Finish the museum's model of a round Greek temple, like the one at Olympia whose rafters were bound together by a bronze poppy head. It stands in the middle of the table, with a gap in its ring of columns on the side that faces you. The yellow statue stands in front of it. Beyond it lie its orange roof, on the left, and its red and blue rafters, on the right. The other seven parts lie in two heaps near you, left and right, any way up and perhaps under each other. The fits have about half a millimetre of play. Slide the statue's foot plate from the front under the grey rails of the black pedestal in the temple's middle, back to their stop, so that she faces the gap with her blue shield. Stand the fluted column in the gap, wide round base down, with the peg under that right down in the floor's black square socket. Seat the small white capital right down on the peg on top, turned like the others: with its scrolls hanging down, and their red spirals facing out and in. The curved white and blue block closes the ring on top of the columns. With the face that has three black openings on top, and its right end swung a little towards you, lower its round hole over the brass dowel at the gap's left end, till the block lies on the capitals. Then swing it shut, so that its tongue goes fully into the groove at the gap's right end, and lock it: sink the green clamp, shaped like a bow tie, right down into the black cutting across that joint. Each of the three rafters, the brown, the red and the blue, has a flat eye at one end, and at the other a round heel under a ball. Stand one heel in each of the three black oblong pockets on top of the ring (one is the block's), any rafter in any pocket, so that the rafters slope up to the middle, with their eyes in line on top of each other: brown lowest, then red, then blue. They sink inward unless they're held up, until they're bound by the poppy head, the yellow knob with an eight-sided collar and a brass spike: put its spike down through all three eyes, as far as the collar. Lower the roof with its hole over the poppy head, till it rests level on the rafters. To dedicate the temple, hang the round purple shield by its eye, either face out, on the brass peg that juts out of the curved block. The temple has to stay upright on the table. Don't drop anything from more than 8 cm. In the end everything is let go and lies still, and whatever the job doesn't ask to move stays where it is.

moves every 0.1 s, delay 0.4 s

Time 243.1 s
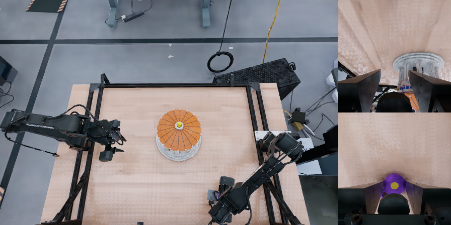C566 R560760258500600500480500402037 L449725313559580488510508599045

hold
R499494499 L504500497499499498500
R499488499 L509500492498498495500
R500485500 L511501490497497494500
R500485501 L512500491496497494500
R500485500 L511501491497497494500
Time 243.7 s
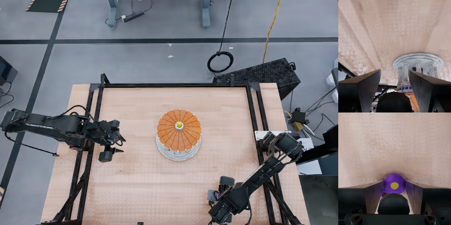C566 R560760258500600500480500402037 L449725313559580488509508599045

R496486501499498503490 L511500491497498494500
R494488502498496505490 L511500490496498494500
R492489503498496506490 L511500491496497494500
R492488503499496506490 L511501490496498494500
